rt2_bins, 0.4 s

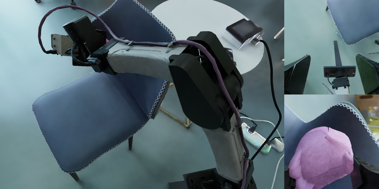R 504 37 700, 81 22 -54, 58 -21 79, 66. L 280 332 899, 45 -1 -89, 0 -100 1, 87. Camera 31 -6 1162, 47 -16 -87, -19 -98 8

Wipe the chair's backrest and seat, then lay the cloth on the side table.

0 135 119 136 117 113 135 79 128 128 128 128 128 128 0
